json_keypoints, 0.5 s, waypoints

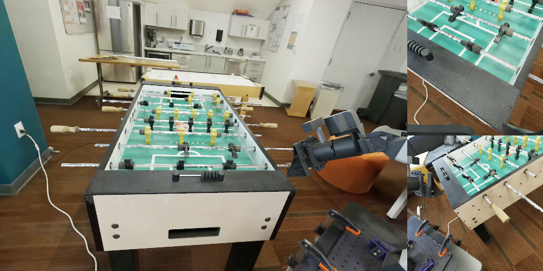R 340 1 226, 74 2 -67, 1 -100 -1, 73. Camera 162 610 607, 64 -60 -47, -63 -76 11
{"arm": {"points": [250.6, -0.6, 306.9, 339.0, 48.1, 227.0, 340.2, -45.1, 225.9]}}

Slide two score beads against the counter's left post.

{"arm": {"points": [276.8, 15.6, 299.3, 360.8, 72.2, 221.2, 377.3, -14.6, 226.3]}}
